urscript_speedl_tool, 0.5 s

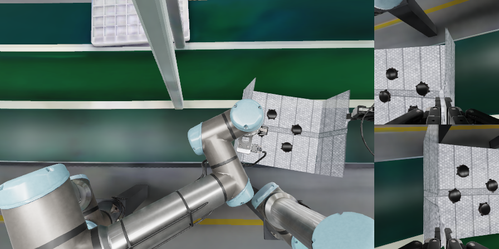R 581 788 127, -24 97 2, -95 -24 20, 8. L 201 789 77, 24 97 -3, -95 24 20, 9. Camera 993, -3 99 13, 100 3 0

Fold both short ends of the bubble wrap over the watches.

speedl(in_tool([-0.002, 0.113, 0.207, -0.25, -0.02, 0.02]), a=5) # right
rq_move(255) # right
speedl(in_tool([0.002, -0.114, 0.207, 0.26, 0.03, 0.01]), a=5) # left
rq_move(255) # left
